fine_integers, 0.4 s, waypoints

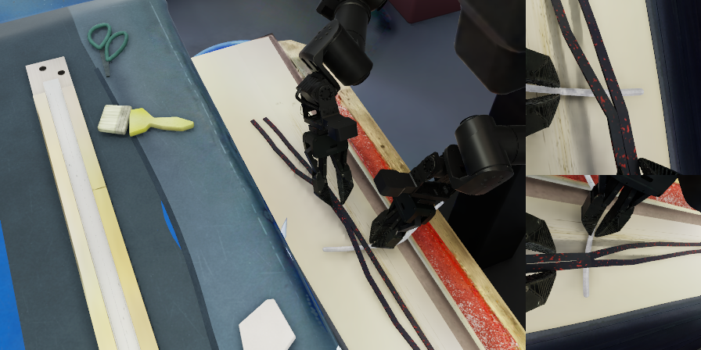R 334 47 95, 0 54 -84, 100 0 0, 21. L 275 134 24, 46 -8 -88, -15 -99 1, 9. Camera 806 777 1233, -24 -59 -77, -93 38 0
33438,4654,9464,-18966,-19019,-5577,2129,27473,13427,2377,29957,-2226,7406,889

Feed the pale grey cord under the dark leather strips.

33431,4658,9469,-18969,-19023,-5598,1131,29088,13388,2127,30047,-1724,7742,0
